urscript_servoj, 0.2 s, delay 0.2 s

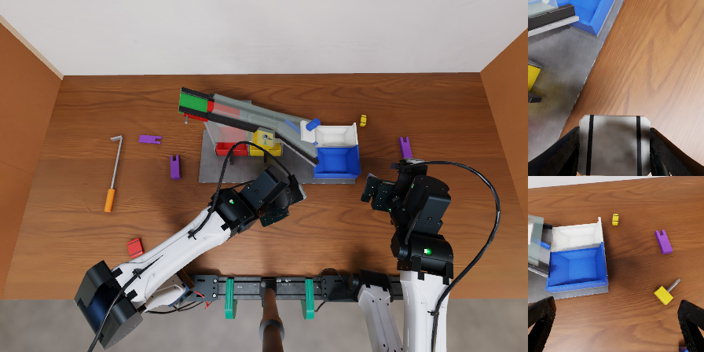R joints -10 46 46 -41 0 0, 259 -295 236, 75 -13 -65, -18 -98 0, 96. L joints -48 82 60 -38 4 19, 228 -26 163, 29 -43 -86, -91 -39 -11, 51. Camera 49 9 891, 32 1 -95, 0 -100 -1
servoj([-0.1802, 0.7964, 0.8046, -0.7218, -0.0079, 0.0019]) # right
rq_move(0) # right
servoj([-0.8450, 1.4259, 1.0549, -0.6588, 0.0707, 0.3324]) # left
rq_move(118) # left

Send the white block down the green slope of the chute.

servoj([-0.7245, 1.3431, 1.3555, -0.9790, -0.1393, 0.2314]) # left
rq_move(226) # left
